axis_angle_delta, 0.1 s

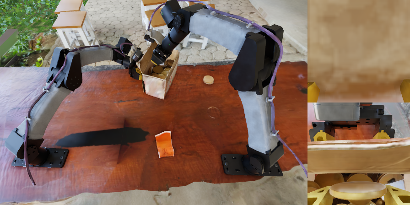R 430 -42 145, 19 53 -83, 94 -34 -1, 49. L 433 3 63, -36 -92 -16, -93 36 1, 81. Camera -91 -58 552, 55 4 -84, 4 -100 -2

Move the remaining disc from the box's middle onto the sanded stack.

right position: -0.4 -1.2 4.5; rotation: 0.34 0.04 -0.94 1.1; gripper: 4.7
left position: 0.0 0.0 0.0; gripper: 8.2
